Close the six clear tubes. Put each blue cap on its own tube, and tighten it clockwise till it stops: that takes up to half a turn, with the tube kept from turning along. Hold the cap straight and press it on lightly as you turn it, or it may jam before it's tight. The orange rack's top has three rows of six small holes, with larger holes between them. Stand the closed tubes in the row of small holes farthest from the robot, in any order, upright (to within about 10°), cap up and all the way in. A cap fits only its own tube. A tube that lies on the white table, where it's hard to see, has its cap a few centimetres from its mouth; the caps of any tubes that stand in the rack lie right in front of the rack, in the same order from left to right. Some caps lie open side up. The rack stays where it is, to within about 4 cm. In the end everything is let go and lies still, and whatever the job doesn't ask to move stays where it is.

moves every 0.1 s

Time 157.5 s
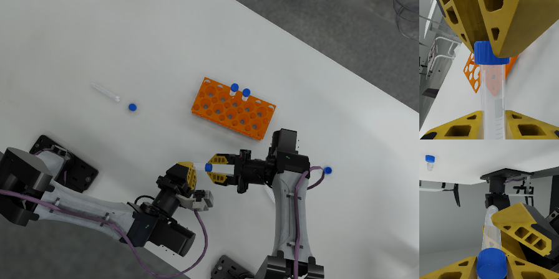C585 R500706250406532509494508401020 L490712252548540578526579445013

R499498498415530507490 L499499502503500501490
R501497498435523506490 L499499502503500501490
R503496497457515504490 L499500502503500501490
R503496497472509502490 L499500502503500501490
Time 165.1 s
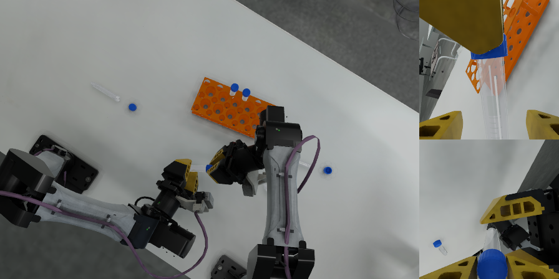C585 R500706251423561482474445421020 L490712251548538579525581446046

R516501519525485495490 L487492483500500501500
R518502520525484494490 L484490483500499504500
R519503519525483493490 L483488486500498505500
R520502519525483493490 L483494507500495511506
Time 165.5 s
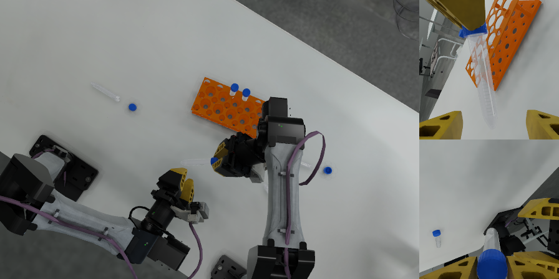C585 R503705255430569484485464408020 L487709246548538579525581446047

R522502519525482493490 L482502524500494518506
R523501520524482492490 L483509537498493524500
R524501521524482492490 L483512542495493527500
R518502516519486494490 L486509528495496521500
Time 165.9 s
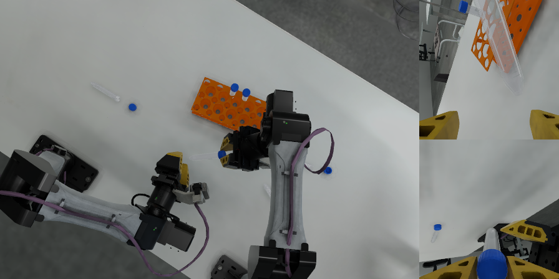C585 R507704259436576487498481402020 L485711255534544583517584449051

R519501516518486493490 L484509526493498522500
R520500518519485492490 L481509528492498523500
R518500518517488494490 L484506521492499519500
R520499519518487493490 L481506526490499520500
